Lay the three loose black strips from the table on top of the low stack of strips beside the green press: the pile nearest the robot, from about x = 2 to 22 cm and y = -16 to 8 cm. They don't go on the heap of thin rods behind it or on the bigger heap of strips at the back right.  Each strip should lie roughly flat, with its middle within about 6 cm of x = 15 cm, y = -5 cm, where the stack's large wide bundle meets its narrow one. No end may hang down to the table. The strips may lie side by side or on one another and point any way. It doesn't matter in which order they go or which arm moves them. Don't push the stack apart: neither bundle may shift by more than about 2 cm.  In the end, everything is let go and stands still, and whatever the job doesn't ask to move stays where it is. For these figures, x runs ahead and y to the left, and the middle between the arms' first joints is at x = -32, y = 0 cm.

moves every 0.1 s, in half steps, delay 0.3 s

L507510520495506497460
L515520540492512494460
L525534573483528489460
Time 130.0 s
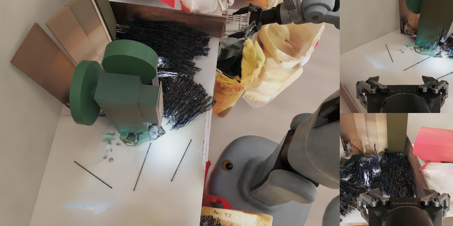C571 R555706414418554520524500597102e702660375 L490708226448558562578503563102e616676186

L533546592473540483460e427448423
L539548608466550481465e386434408
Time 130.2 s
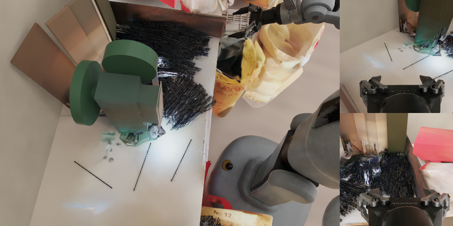C571 R555706414418554520524500597102e702660375 L491710229451561562580503560073e614675184

L545554609459554482477
L542550606458556488491
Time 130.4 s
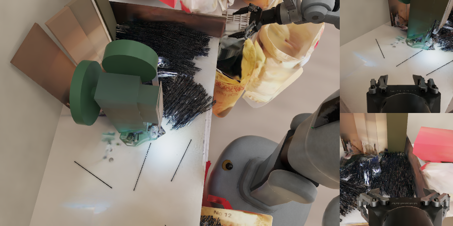C571 R555706414418554520524500597102e702660375 L494714238463570562588503548049e606671177

L539546603458558491500
L539550596455556496500e177212495
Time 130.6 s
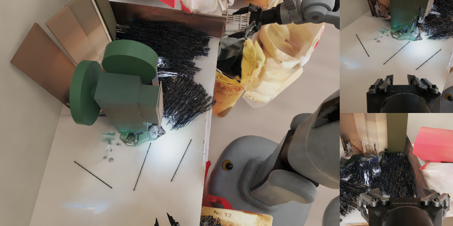C571 R555706414418554520524500597102e702660375 L498720249480580556595502530028e592664169

L544570583457566502500e231330556
L547564581472552498500e317442581
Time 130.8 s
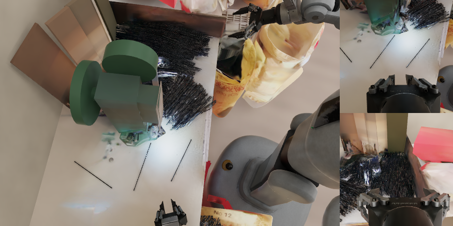C571 R555706414418554520524500597102e702660375 L501723261493588547600503509026e564641162

L548548588486534493500e388526568
L540532566494518492500e438546544
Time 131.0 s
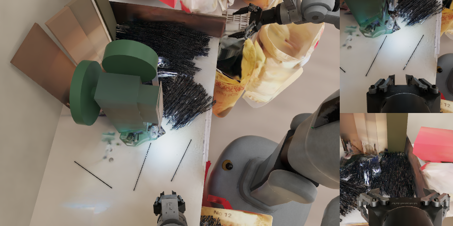C571 R555706414418554520524500597102e702660375 L501726262497593536600506495026e544621165

L525518542495506494500e459526532
L511506519492498499500e462482532
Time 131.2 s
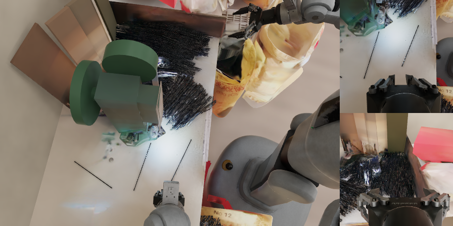C571 R555706414418554520524500597102e702660375 L503729266500595532599504487026e536617169

L515528545474520506500
L527552582458546512500e312364773
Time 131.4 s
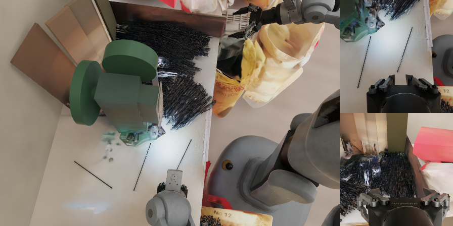C571 R555706414418554520524500597102e702660375 L507731271504595530599501484026e529618173

L519568578453552516500e335386816
L506576566459546519500e401436805
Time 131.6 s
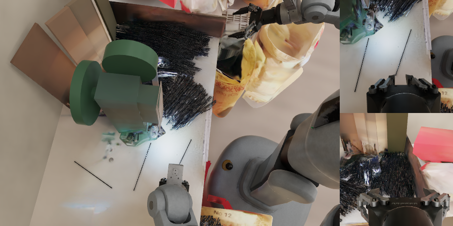C571 R555706414418554520524500597102e702660375 L509733276505596528598500482026e520613184

L501564541476526512500e459488691
L501550517491510505500
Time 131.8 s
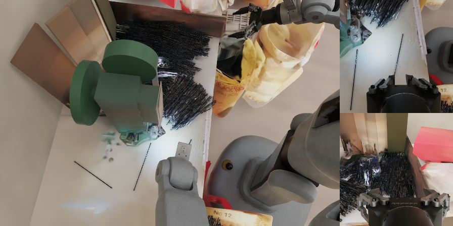C571 R555706414418554520524500597102e702660375 L513739285504599512593500464026e506604210

L496528498
L500510503e500498516
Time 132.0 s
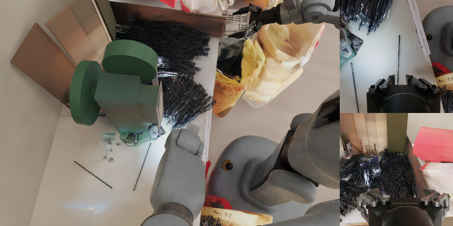C571 R555706414418554520524500597102e702660375 L513746291500600502588501453026e499601233

L497502503e501494510
hold
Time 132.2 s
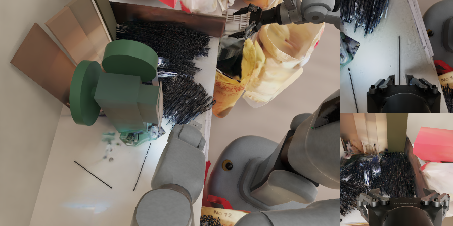C571 R555706414418554520524500597102e702660375 L513749291500600501588501453026e498602237

hold
hold
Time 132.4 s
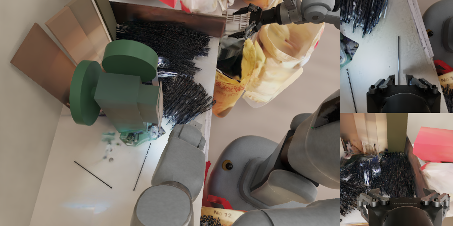C571 R555706414418554520524500597102e702660375 L513749291500600501588501453026e498602237

L497504500500498500493
L496508501500498500493
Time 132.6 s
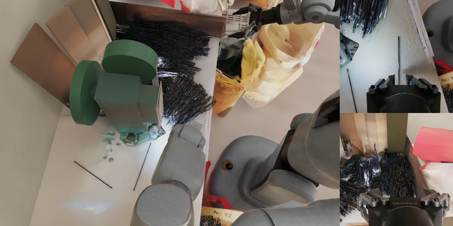C571 R555706414418554520524500597102e702660375 L513749291500600501588501453026e498602238

L500512500500498500495e503484534
L501512502e505476546
L496506498
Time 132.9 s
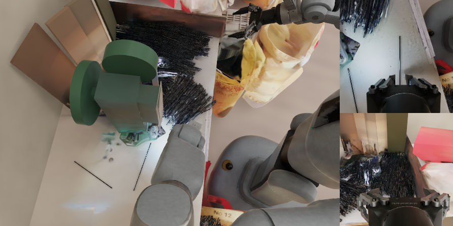C571 R555706414418554520524500597102e702660375 L512750291499600501588501453021e498601239

L497508497
L500510500e505484537
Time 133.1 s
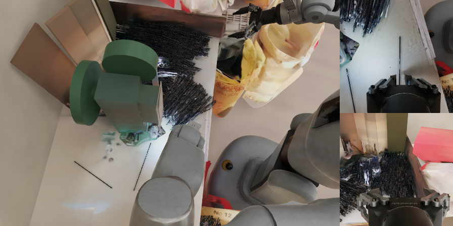C571 R555706414418554520524500597102e702660375 L513751291500600501589501454020e499600243

L503508500e508476550
L496506498
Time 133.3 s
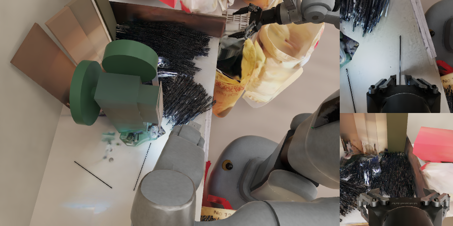C571 R555706414418554520524500597102e702660375 L513752291500600501589501454020e499599246

L496510498
L500510497e507488536
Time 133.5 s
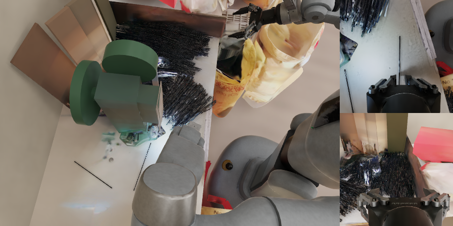C571 R555706414418554520524500597102e702660375 L513752291500600501589501454020e500597249

L502508499e509484545
L496508498
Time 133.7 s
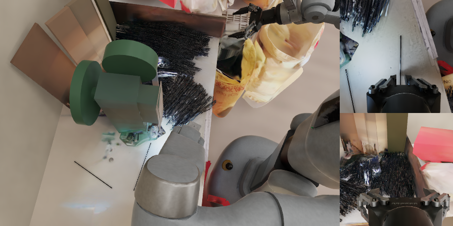C571 R555706414418554520524500597102e702660375 L513753291500600501589501454020e500597252

L497508497
L502510499
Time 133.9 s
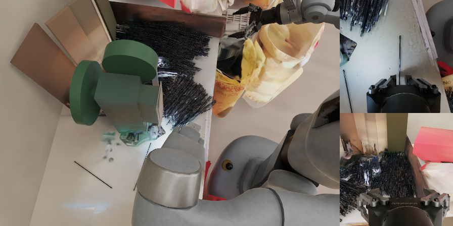C571 R555706414418554520524500597102e702660375 L513754291500600501589501454020e500596254

L503510500e505498525
L503508500e506496526
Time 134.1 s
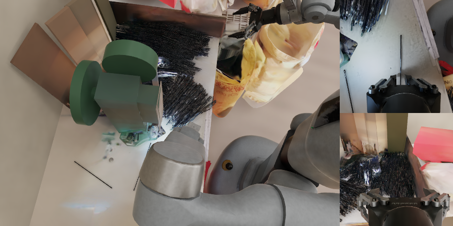C571 R555706414418554520524500597102e702660375 L512755291499600501589501454020e501596256

L500500500
hold
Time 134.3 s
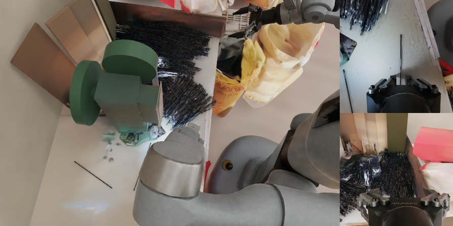C571 R555706414418554520524500597102e702660375 L512755291499600501589501454020e501595258

L500498500
hold
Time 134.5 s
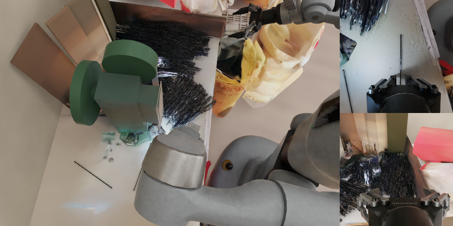C571 R555706414418554520524500597102e702660375 L512755291499600501589501454019e501595259

L502502499500500500480
L503506497500500500480
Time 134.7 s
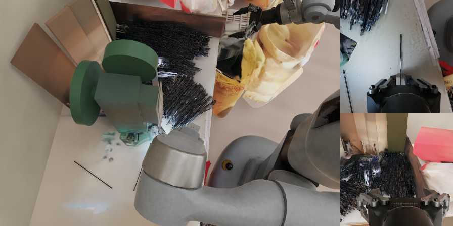C571 R555706414418554520524500597102e702660375 L512755291499600501589501454019e502595259

L504506499499500498489
L504504499
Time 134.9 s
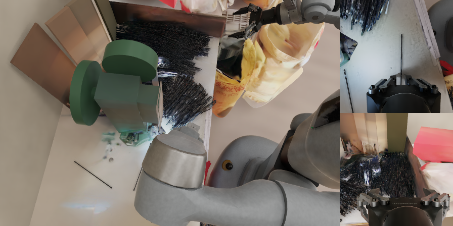C571 R555706414418554520524500597102e702660375 L512755291499600501589501454011e502595259

L504490499
L503476497
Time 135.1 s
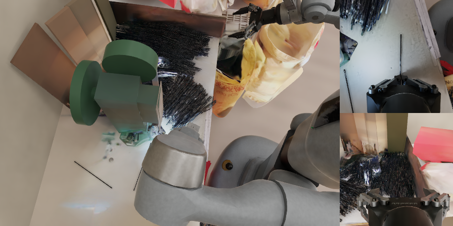C571 R555706414418554520524500597102e702660375 L512755291499600501589501454003e502595259

L503454497
L503440497
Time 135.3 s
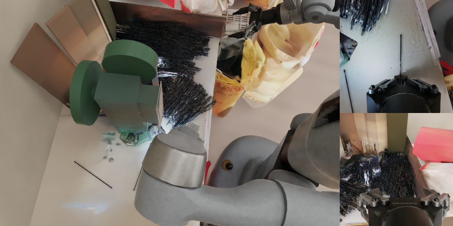C571 R555706414418554520524500597102e702660375 L512755291500600501589501454003e502594259

L506462498e513462497
L506488498e507484505
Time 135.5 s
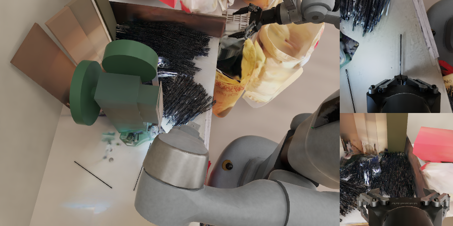C571 R555706414418554520524500597102e702660375 L512749291499600501589501454003e503589257

L506500495
hold
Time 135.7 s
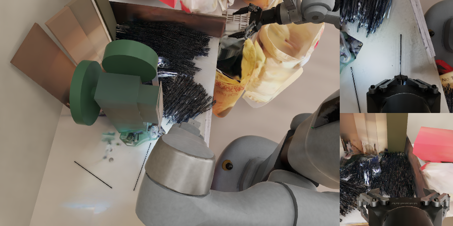C571 R555706414418554520524500597102e702660375 L512745291499600501589501454003e504586257

hold
hold
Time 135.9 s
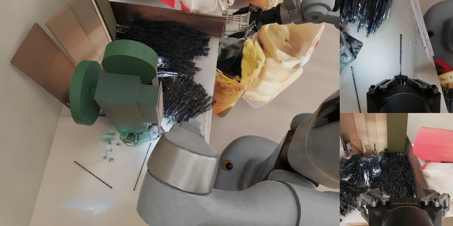C571 R555706414418554520524500597102e702660375 L512745291499600501589501454003e504586257

hold
hold
hold
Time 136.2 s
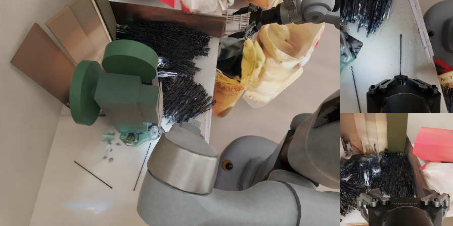C571 R555706414418554520524500597102e702660375 L512745291500600501589501454003e504586257

L505494522501504502497
L510486543501506502497
L519476578503518503497
L521472597502528506497
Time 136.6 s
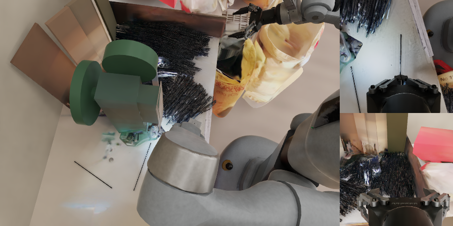C571 R555706414418554520524500597102e702660375 L513745292500600500588501453003e504585258

L523474617505538509497
L522478625506542508497
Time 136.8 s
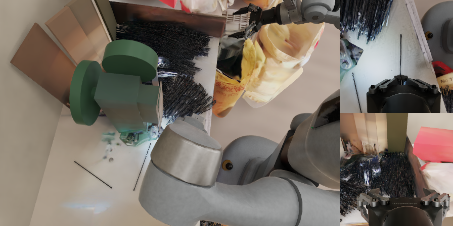C571 R555706414418554520524500597102e702660375 L515743298499600501586501449003e506584263

L518484631508546506497e515518552
L511488634509548508497e508530540
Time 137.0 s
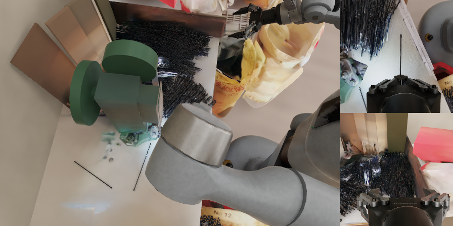C571 R555706414418554520524500597102e702660375 L519740313496600503575505434003e510583273

L497500630508542506498
L486504632508540504498
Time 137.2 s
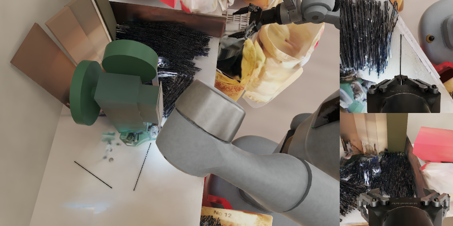C571 R555706414418554520524500597102e702660375 L520738323495600506565508424003e511584277

L465518608508530504498e494558524
L457530586507520505498e481574505
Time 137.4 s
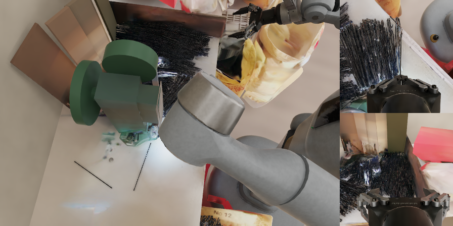C571 R555706414418554520524500597102e702660375 L521738335495599509551510415003e513587282

L472536544504508502498
L484530524
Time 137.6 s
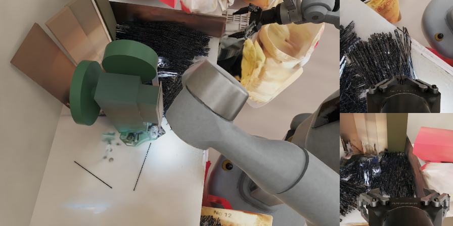C571 R555706414418554520524500597102e702660375 L517741349494599512538514408003e513594286

L492516509e487532490
L495506504e488522489
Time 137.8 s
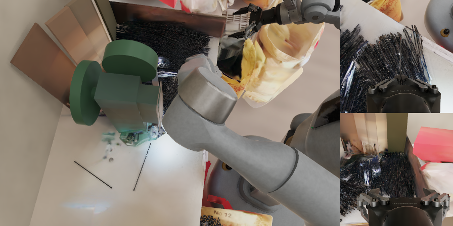C571 R555706414418554520524500597102e702660375 L515744352494599514536515408003e512599286

L497500503
L496500501
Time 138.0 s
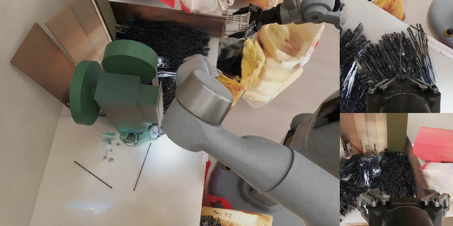C571 R555706414418554520524500597102e702660375 L515746353494599514535515407003e511601286

L496500501
L496500501
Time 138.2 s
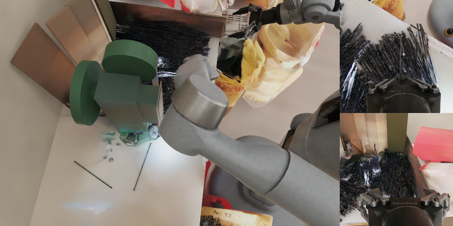C571 R555706414418554520524500597102e702660375 L515746353494599514535515408003e510602285

hold
hold
L498504501
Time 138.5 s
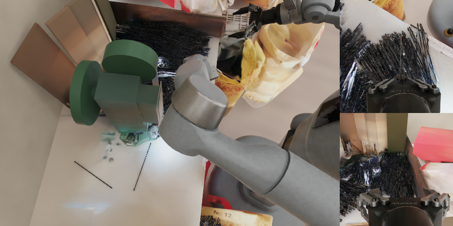C571 R555706414418554520524500597102e702660375 L515746353494599514536515408003e510602285

L498508501
L500510500e487528485
L500508500e483532480
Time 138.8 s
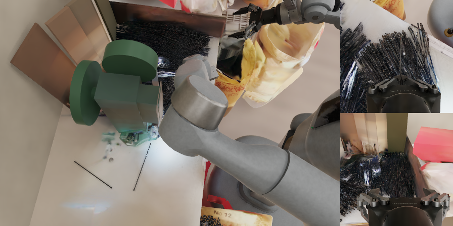C571 R555706414418554520524500597102e702660375 L514746353494599514536515408003e510603285

L504508499
L504508502
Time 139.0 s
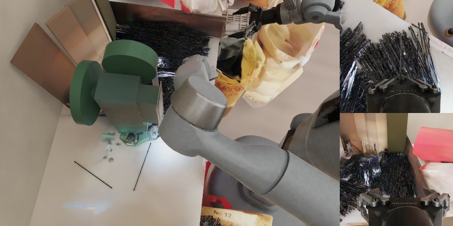C571 R555706414418554520524500597102e702660375 L514747353494599514535515408003e509606283

L500500500
L500500500
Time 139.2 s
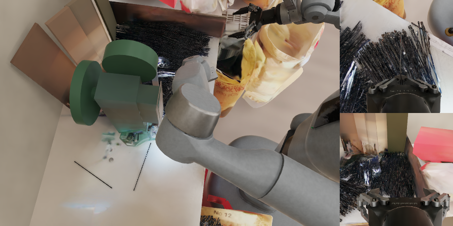C571 R555706414418554520524500597102e702660375 L514747353494599514536516408003e508607283

hold
hold
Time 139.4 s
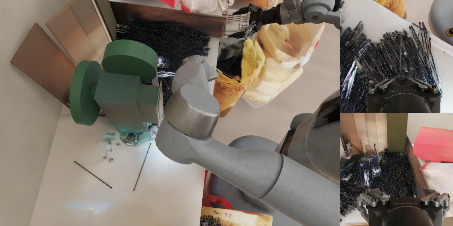C571 R555706414418554520524500597102e702660375 L514747354494599514536516408003e508607283

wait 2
L502500499500500500514
L502498499500500500508
L502482490500498500506
L504464483e484486466
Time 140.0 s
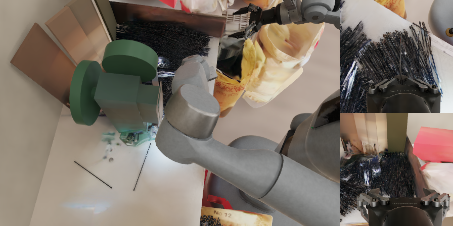C571 R555706414418554520524500597102e702660375 L514747354494599514536515408004e508607283

L507458450500492497515e472480435
L516462419499484496515
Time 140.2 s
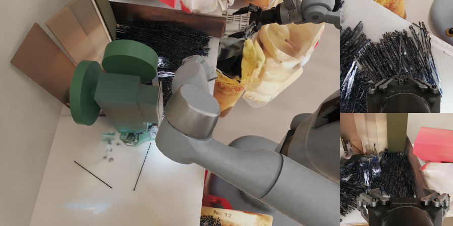C571 R555706414418554520524500597102e702660375 L514746353494599514536515408011e507606281

L518474388498478494511
L522482377499476493500
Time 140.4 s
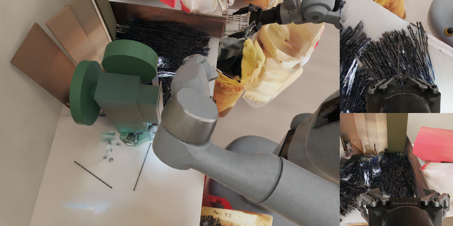C571 R555706414418554520524500597102e702660375 L514741346494599514541515410019e505603274

L513494366498470491500
L509498367498470491500
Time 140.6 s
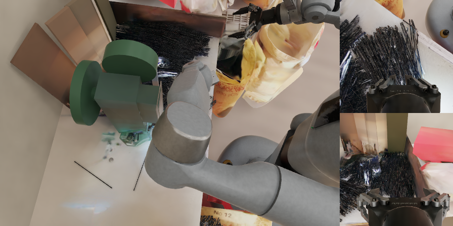C571 R555706414418554520524500597102e702660375 L515739338494599513546514413025e502602266

L493502370498468491500e496472399
L484504372499466490500e505466404
